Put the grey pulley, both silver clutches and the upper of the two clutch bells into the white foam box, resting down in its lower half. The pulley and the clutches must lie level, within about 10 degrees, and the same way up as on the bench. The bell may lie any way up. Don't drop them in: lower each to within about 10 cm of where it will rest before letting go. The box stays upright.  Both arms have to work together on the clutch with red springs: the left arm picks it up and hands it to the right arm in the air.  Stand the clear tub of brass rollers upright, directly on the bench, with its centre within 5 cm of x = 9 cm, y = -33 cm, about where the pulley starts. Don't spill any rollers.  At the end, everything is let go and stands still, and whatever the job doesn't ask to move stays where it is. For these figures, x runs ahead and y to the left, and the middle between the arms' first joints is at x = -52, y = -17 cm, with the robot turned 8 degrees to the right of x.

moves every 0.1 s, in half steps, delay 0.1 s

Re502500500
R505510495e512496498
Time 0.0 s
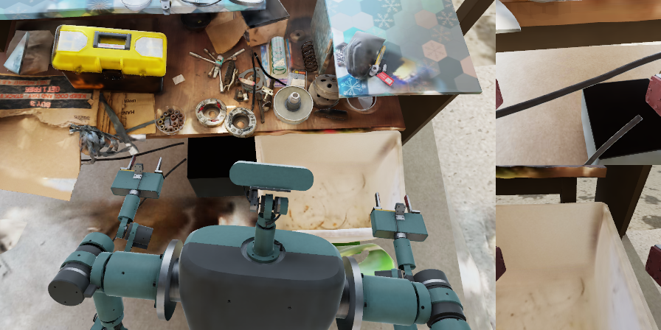C570 R621774323510536593599496491086e607754183 L412784359508534594600499492086e402768218

R511512494496498499500e524494495
R515512493493498497500e536492495
R518512490493498497500e546488495
R524512489493498497500e556482493
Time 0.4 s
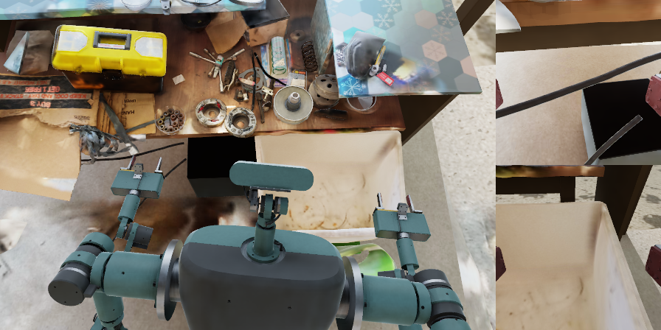C570 R624774323509537592600496492086e614753183 L412784359508534594600499492086e402768218

R531512490493498497500e564478495
R533510491491498498500e573474498
R535508491491496498500e582468500
R539506492491496496500e586458503
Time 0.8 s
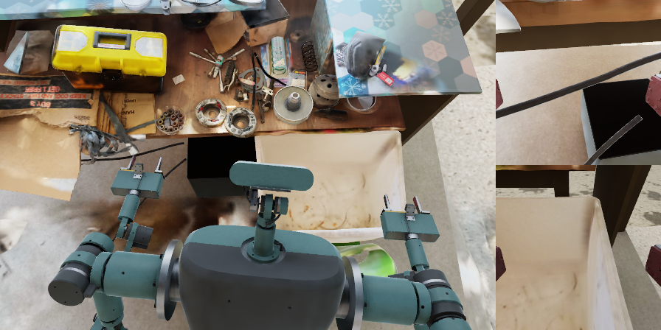C570 R630774322507540591600495494086e629748183 L412784359508534594600499492086e402768218

R544502493491498496500e591452508
R546498497489498496500e595444514
R545494501489496494500e598438521
R544488505491496494500e597428527
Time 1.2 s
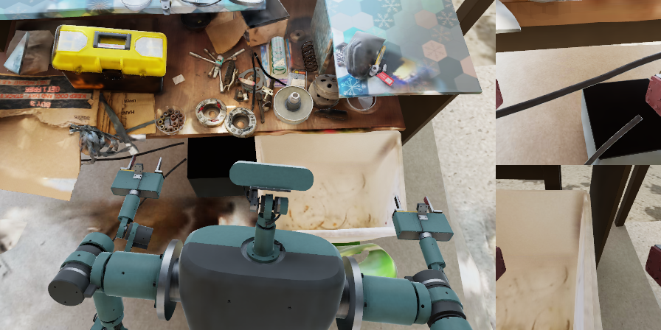C570 R639773322506546589600494496086e648736186 L412784359508534594600499492086e402768218

R545484509491496494500e595418536
R542480514491498494500e593410545
R537474519491498494500e586404554
R533470524491496494500e578398562
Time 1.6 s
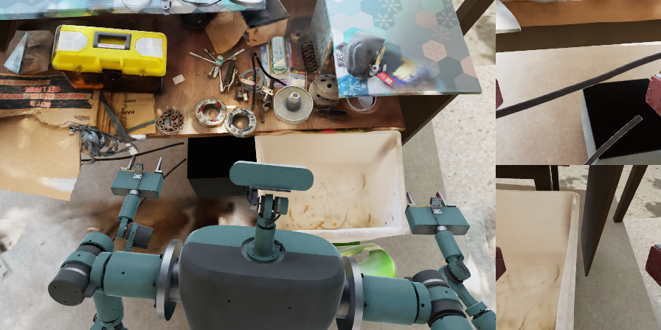C570 R647767325505551586600492499086e667718195 L412784359508534594600499492086e402768218

R526466529493496493500e569392570
R517464535494496493500e559390582
R508462539493496493500e546388589
R499460543493496493500e534388597
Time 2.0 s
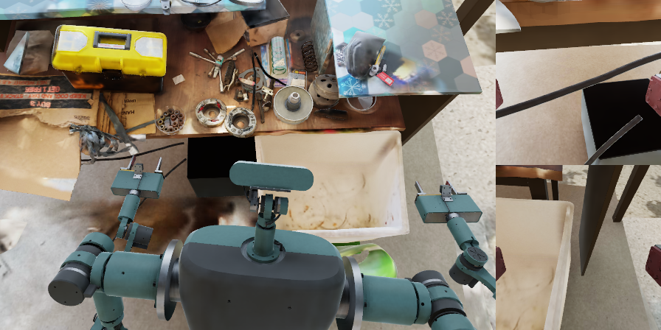C570 R650759333504555583599489502086e680696212 L412784359508534594600499492086e402768218

R487460547495494495500e521386604
R475462550497494495500e505388607
R463464550497494495500e492394614
R452472546495492497500e477402611
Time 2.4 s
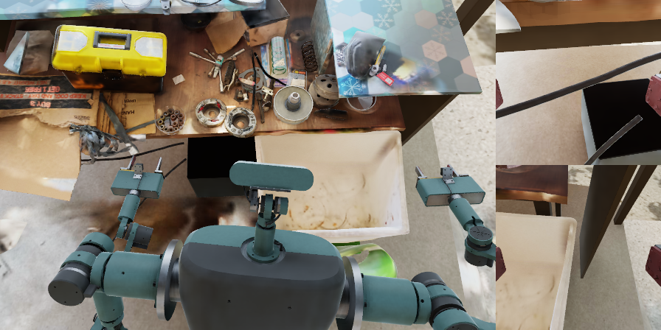C570 R646751341503557582599489504086e683675231 L412784359508534594600499492086e402768218

R447466550497492496500e463404609
R436474548497492496500e451412612
R425480544497490496500e441420612
R420488537496490499500e431430604
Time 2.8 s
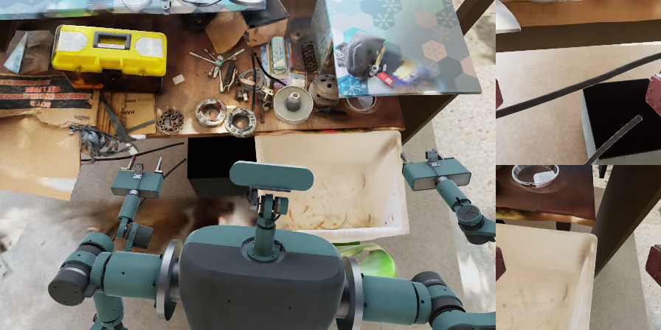C570 R630745352497560580599489511086e673654257 L412784359508534594600499492086e402768218

R413492532496490501500e422438599
R411500524496492501500e415448593
R410504518496492501500e411456585
R407508513496490501500e408464578
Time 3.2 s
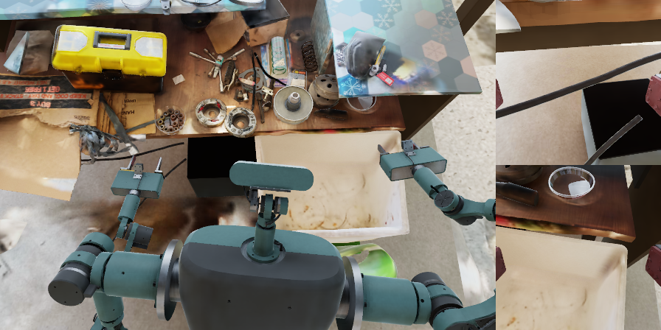C570 R610744357492563578598492517086e656642276 L412784359508534594600499492086e402768218

R407512506496490501500e408472568
R410516500494490501500e406478562
R415518495495490503500e410484551
R419520492496492503500e411490546
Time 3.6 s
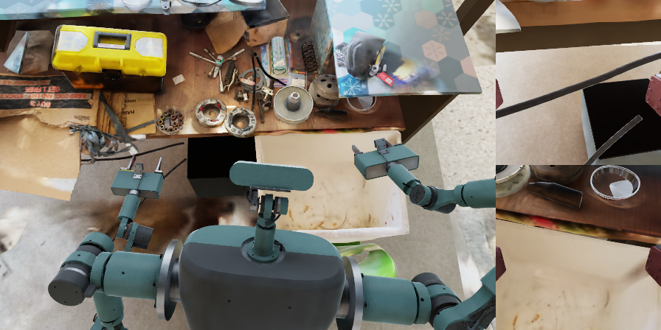C570 R591747357485566574597496523086e637636289 L412784359508534594600499492086e402768218

R424522489496492501500e416496539
R432522485496492501500e425498532
R440520486496494503500e433500524
R448518486496494503500e442500518
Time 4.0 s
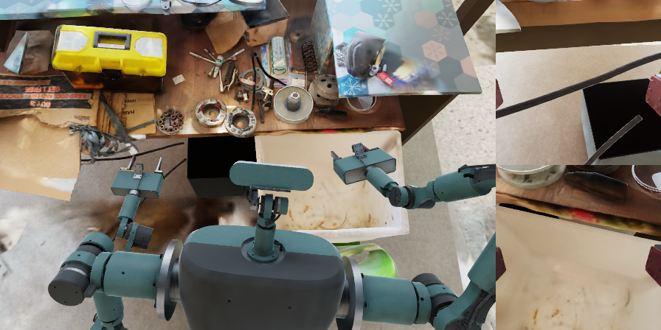C570 R576751353481568571596499528086e621635296 L412784359508534594600499492086e402768218

R456516486496494501500e452502514
R467512490e461502510
R478510492498498500500e471504508
R487506496e485502505
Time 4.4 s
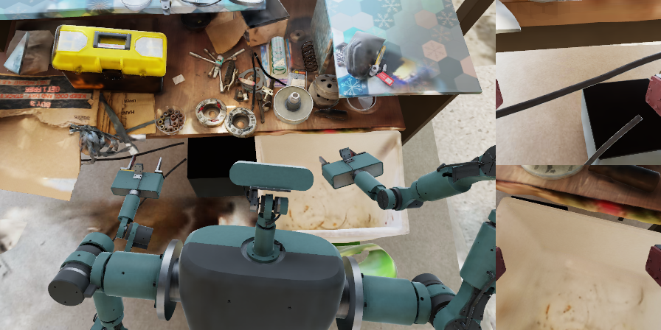C570 R570754351478570569595500530086e613635298 L412784359508534594600499492086e402768218

R494502501e495502503
hold
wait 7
R489500518502500502500
R478498535
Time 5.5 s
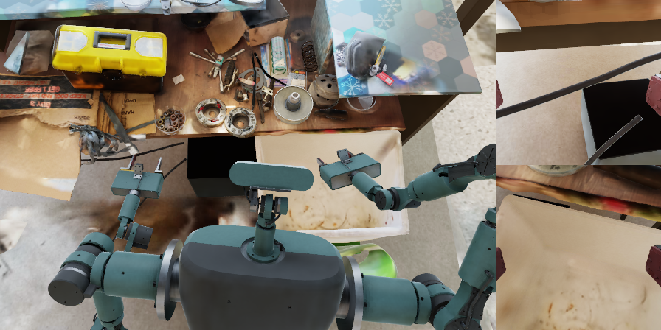C570 R568754352478569569595500531086e609636300 L412784359508534594600499492086e402768218

R459496559504504501500
R445494582507506503500
R435494595507506503493
R434494599509506502493
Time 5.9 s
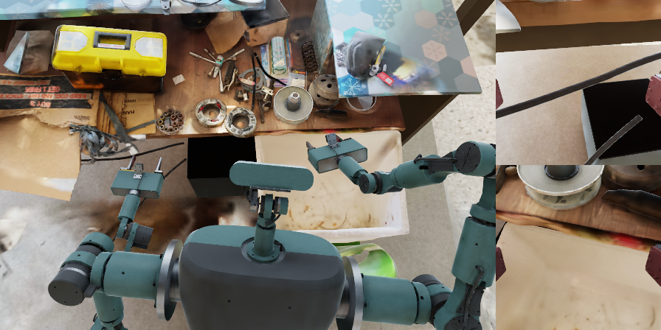C570 R558753369480566573596500526081e600639303 L412784359508534594600499492086e402768218

R437494592509506502494
R443496583506506501500
R457496560
R471498537502502502500
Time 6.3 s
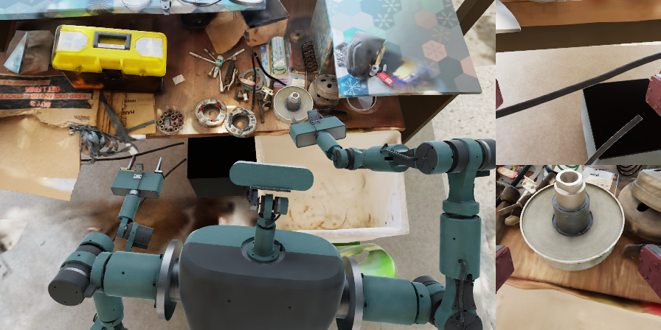C570 R545751387482561577597500523076e588643306 L412784359508534594600499492086e402768218

R487500517
R496502503
hold
hold
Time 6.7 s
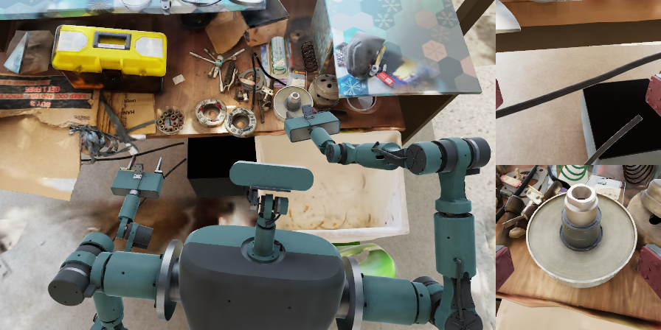C570 R544751389482561577597500522076e585646307 L412784359508534594600499492086e402768218

R497510517
R495520534
R494530550
R492540561498498498500
R490536551
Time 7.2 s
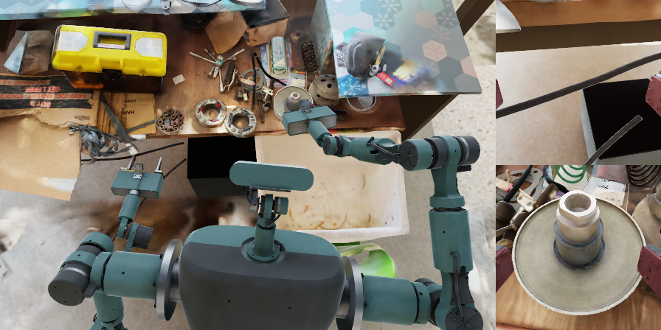C570 R543757400482561577597500523076e585653311 L412784359508534594600499492086e402768218

R492530540
R492526530
R495522524
R496512513500500500460
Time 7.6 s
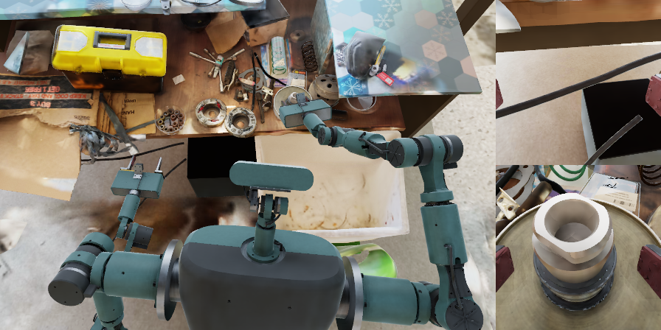C570 R541763407482562577597500523076e584660315 L412784359508534594600499492086e402768218

R498504502500500500460
R500500500500500500460
R500500500500500500460
R500500500500500500460
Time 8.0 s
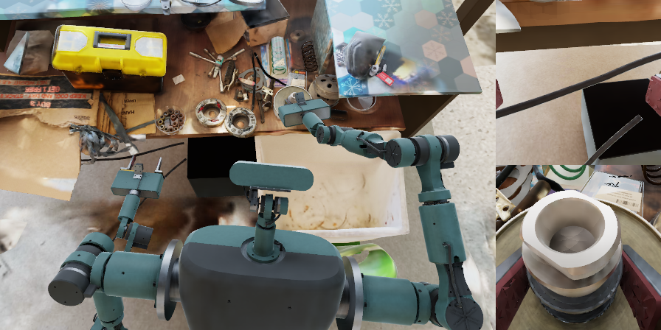C570 R541763407482562577597500523045e583662315 L412784359508534594600499492086e402768218

R500500500500500500460
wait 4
R500486500
R500472500
R502460487
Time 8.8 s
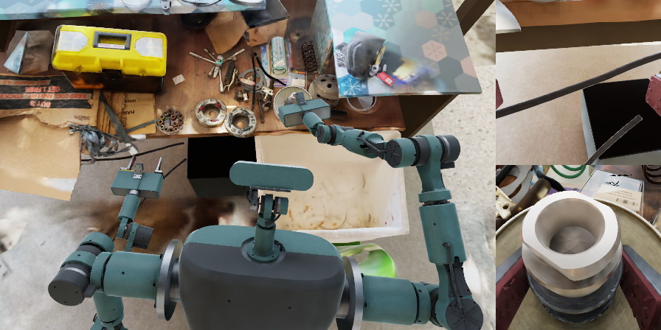C570 R541763406482563576597500523045e583660315 L412784359508534594600499492086e402768218

R502450477
R500456480
R501470485
R501484494
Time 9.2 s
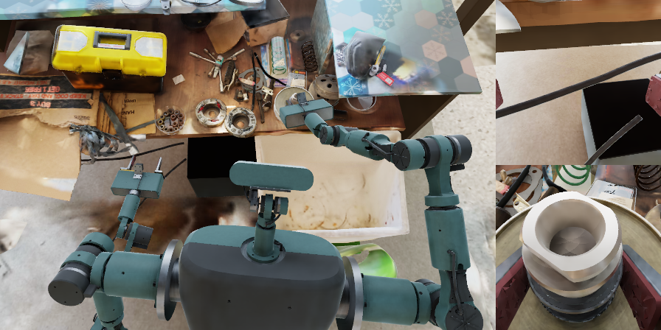C570 R541756401482564575597500524045e583653311 L412784359508534594600499492086e402768218

R500492500
R500496502
R498496502
R498496502
hold
R500496502
R501496504
hold
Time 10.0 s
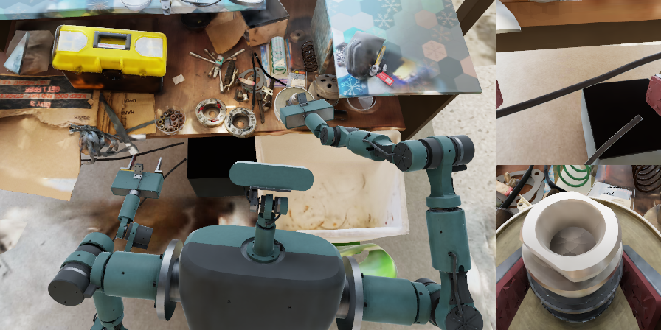C570 R541754401482563575597500523045e583651310 L412784359508534594600499492086e402768218

hold
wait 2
R502498481500498500490
R507498462500494500490
R513498432500488500490
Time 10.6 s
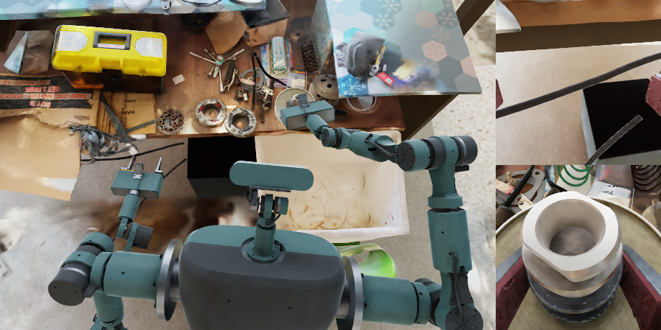C570 R542754398481563575597500524045e585650309 L412784359508534594600499492086e402768218

R517496411502484500490
R520498396500482502490
R521496390500482502490
R521498390500482500490
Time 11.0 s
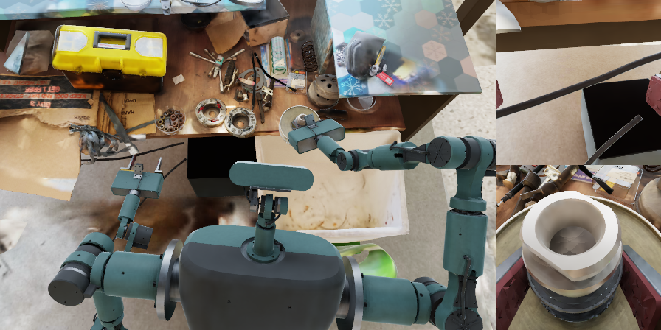C570 R546754375470563572593500538045e599645308 L412784359508534594600499492086e402768218

R521500390500480500490
R517526401500476500490
R512550416500474500490
R505578446500474500490
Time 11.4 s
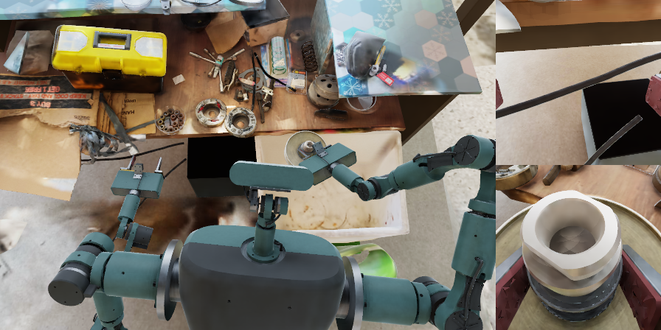C570 R549759353458562566585500553045e609648310 L412784359508534594600499492086e402768218

R500600471500474500490
R498610488500474500490
R495612497498474500490
R493612497498476500490
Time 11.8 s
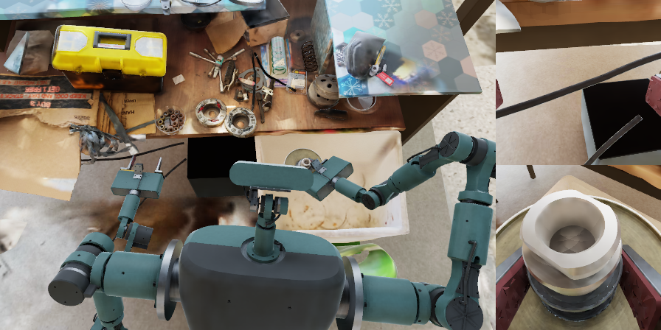C570 R549781350446562556572500569045e614668319 L412784359508534594600499492086e402768218

R493612497500476500490
R493612497500476500490
R494614499500476500490
R494618499500482500490
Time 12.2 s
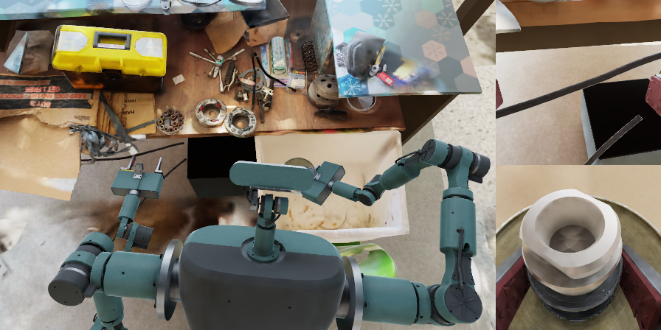C570 R548806351436562546559500581045e614691323 L412784359508534594600499492086e402768218

R496620499500486500490
R496622501500492500490
R498622498
R498612498
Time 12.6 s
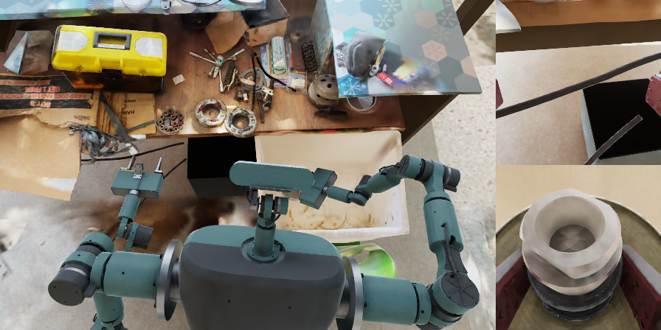C570 R548832352434562542554500584045e611714322 L412784359508534594600499492086e402768218

R495604497
R495574497
R497548496
R498524498
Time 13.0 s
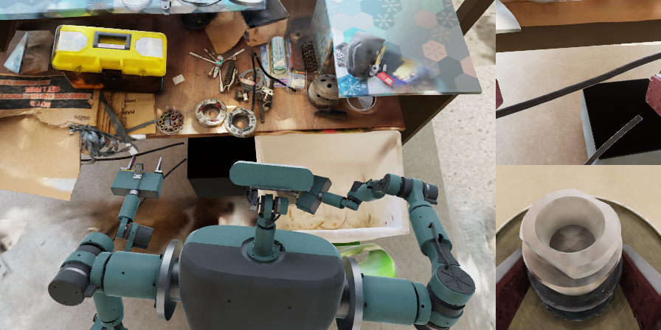C570 R548849352434562542554500584045e607730317 L412784359508534594600499492086e402768218

R498506498
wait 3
R500502498
R500506500
R500508500
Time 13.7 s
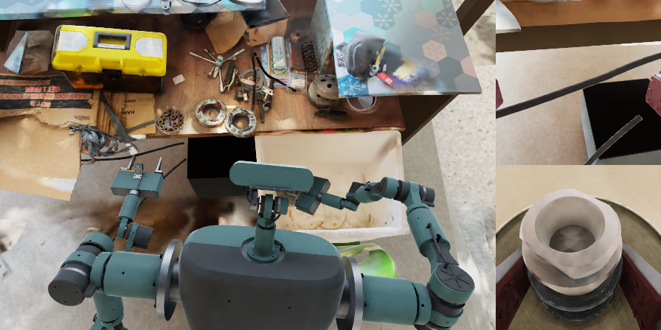C570 R548850351434562542554500584045e606733316 L412784359508534594600499492086e402768218

R500508500
R500506498
R500506498
R500506500
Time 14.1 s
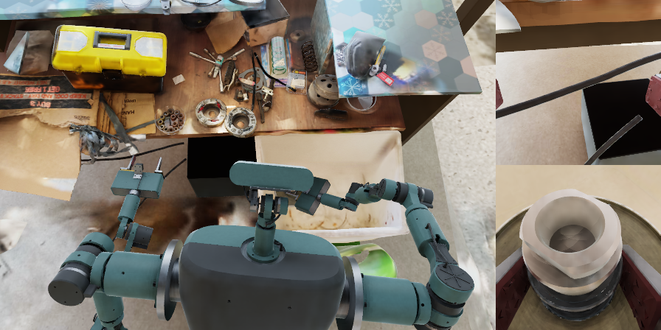C570 R548851351434562542554500584045e606734315 L412784359508534594600499492086e402768218

R500506500
R500500500
R500500500
hold
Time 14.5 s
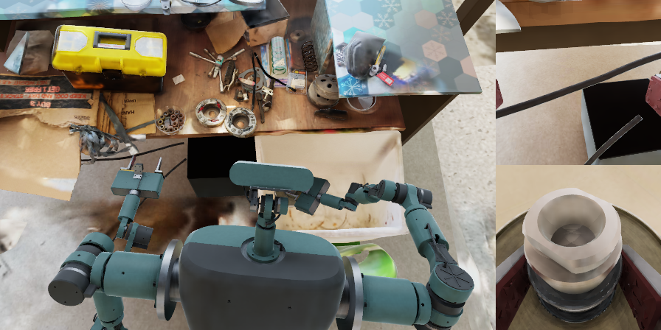C570 R548852352434562542554500584045e606735315 L412784359508534594600499492086e402768218

hold
R500500500500500500522
R500500500500500500522
R500500500500500500517
R502502498
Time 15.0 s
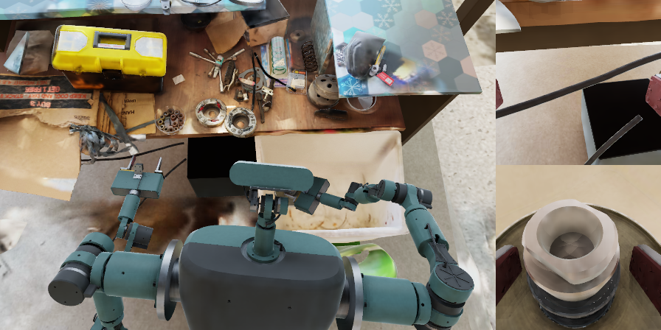C570 R547851352433561542554500584066e606734315 L412784359508534594600499492086e402768218

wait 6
R504480497
R509458496
R515424495
R519398492500504500500
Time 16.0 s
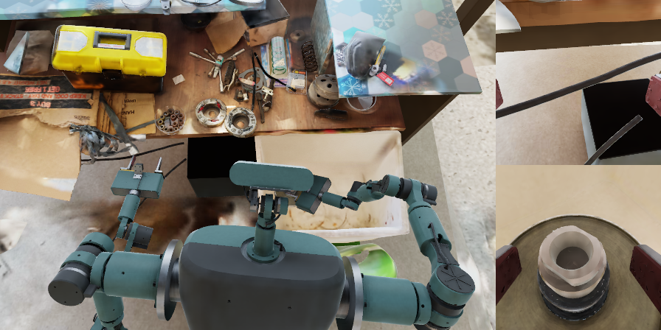C570 R549842351433561542553500585066e609725319 L412784359508534594600499492086e402768218

R516388497500512502500
R513384505502518502500
R511384504502526502500
R509386506503530504500
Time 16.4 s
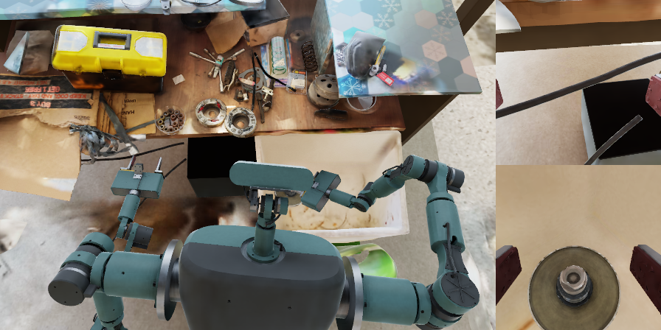C570 R552817351439560551564499577066e615704323 L412784359508534594600499492086e402768218

R509386506503530504500
R510386508503530504500
R508388511503530504500
R506390511503532504500
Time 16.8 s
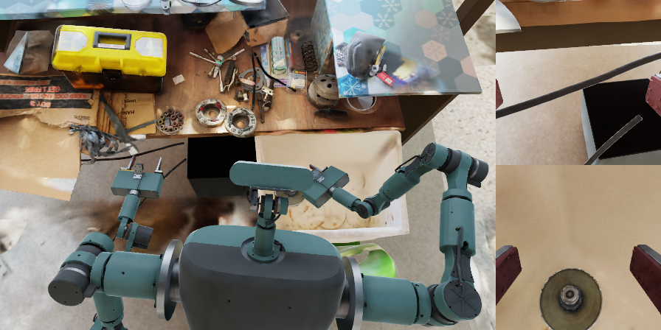C570 R553793352451557565580500560066e618687323 L412784359508534594600499492086e402768218

R506396517505536503500
R504404522507538503500
R502416528509542502500
R499424535511544502500
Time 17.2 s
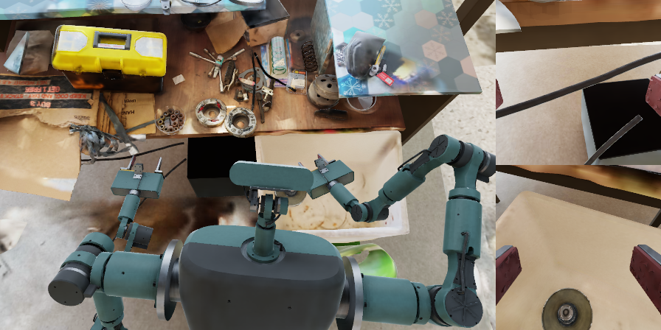C570 R555772357472553580594499534066e613676322 L412784359508534594600499492086e402768218

R498436541511546502500
R497444546511546502500
R498450551513546502500
R499456557515548501500
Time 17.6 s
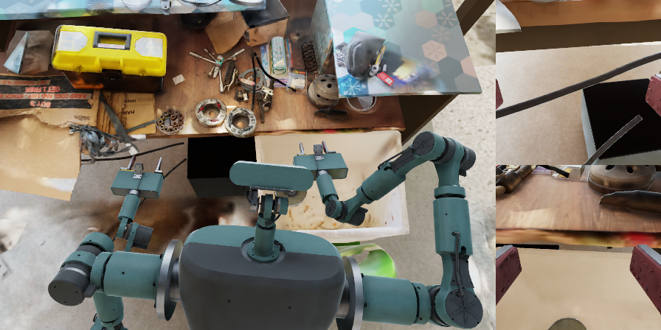C570 R555759367501545589600499499066e601674323 L412784359508534594600499492086e402768218

R505468566514544499500
R509474576514542497500
R513482575512538498500
R513490573510534498500
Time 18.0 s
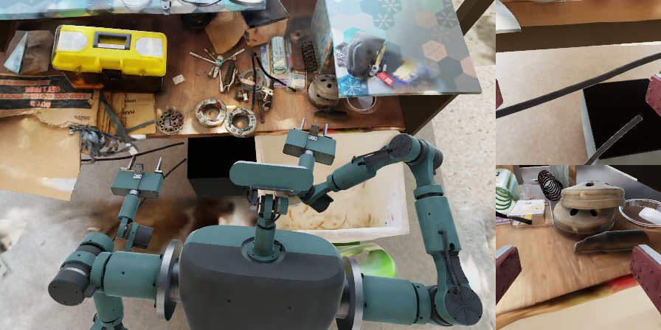C570 R557752383531535588595499467066e590678323 L412784359508534594600499492086e402768218

R509494553508524498500
R505496536506516499500
R501500516502508500500
hold
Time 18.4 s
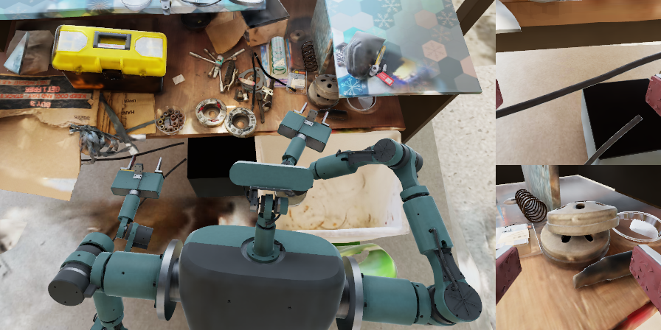C570 R559751393543530585589500454066e584683323 L412784359508534594600499492086e402768218

hold
hold
R509500514502500500489
R518498529505500497489
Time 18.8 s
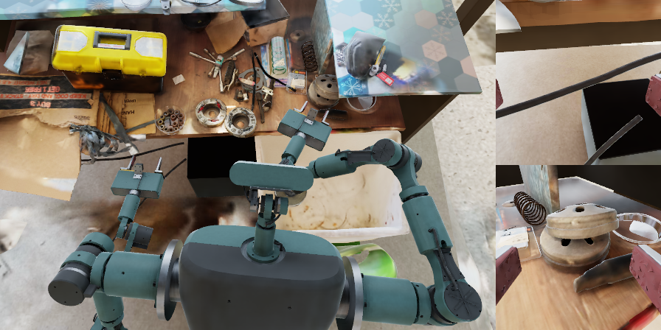C570 R558751393543531585589500455059e585684323 L412784359508534594600499492086e402768218

R533498551507500496473
R542498567509500496476
R546498576511500494471
R549500582509500494481
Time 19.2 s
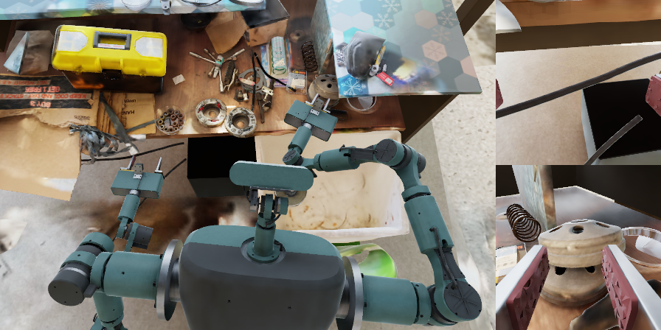C570 R567751407544523587589501455018e587686324 L412784359508534594600499492086e402768218

R544502577504500497492
R538504568
R526508550
R517512531
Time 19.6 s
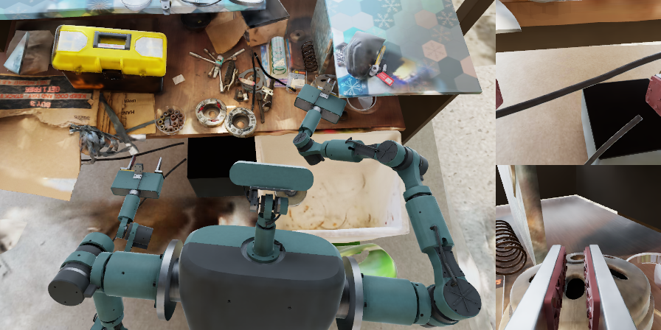C570 R574751420544521587589500455010e590690325 L412784359508534594600499492086e402768218

R509506514
R503502504
hold
hold
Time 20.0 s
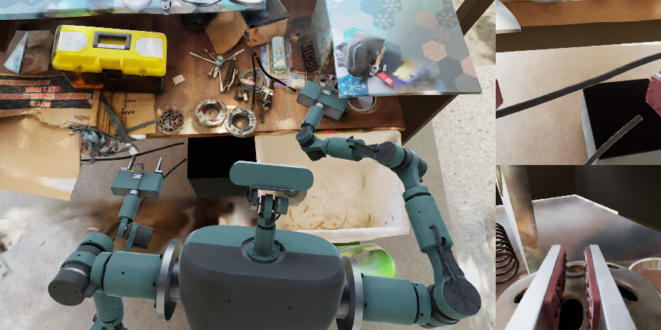C570 R576753423544521587589500455010e590692325 L412784359508534594600499492086e402768218

R498502500
R498506500
R500508500
R500508500
R498508500
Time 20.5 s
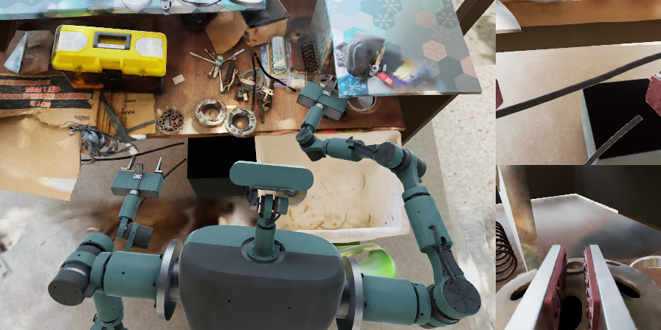C570 R576754423545521587589500454010e590693325 L412784359508534594600499492086e402768218

R498506500
R500508500
R500508500
R500500500
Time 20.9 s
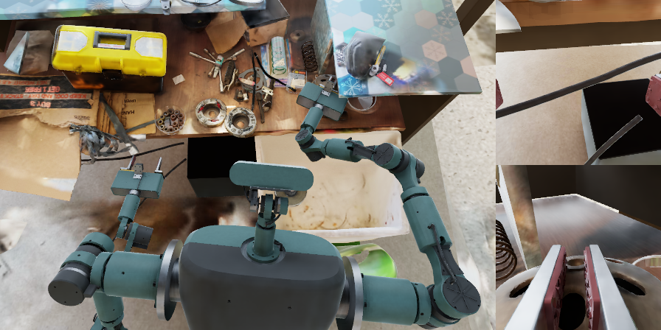C570 R576755424545520587589500455010e589694325 L412784359508534594600499492086e402768218

R500500500
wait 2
R500504500
R500508500
R491508494
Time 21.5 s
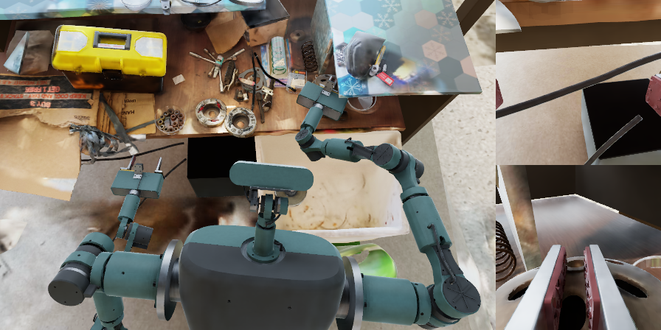C570 R576755424545520587589500454010e589695325 L412784359508534594600499492086e402768218

R479506488
R480506490
R480506490
R482506489
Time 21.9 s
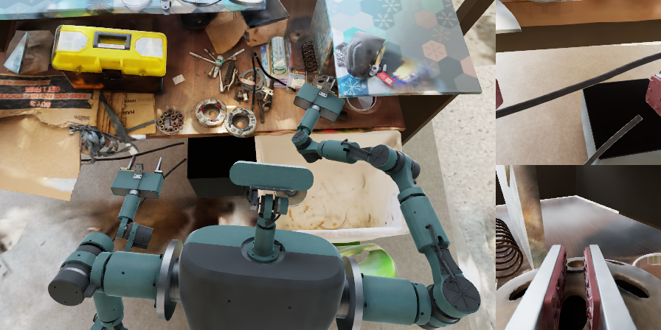C570 R574755422545519587589499454010e587696324 L412784359508534594600499492086e402768218

R482506489
R484506489
R489506494
R489506496
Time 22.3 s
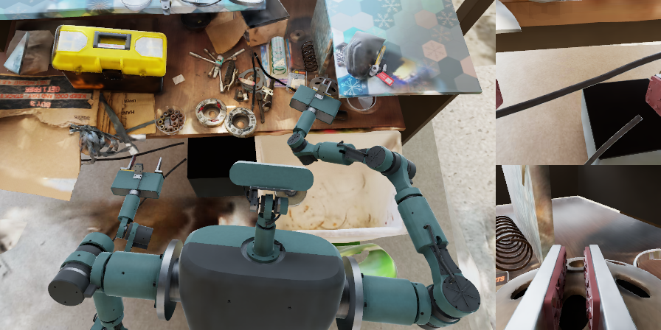C570 R570755421545518587589499454010e585697324 L412784359508534594600499492086e402768218

R488506492
R486506493
R488508492
R488508492
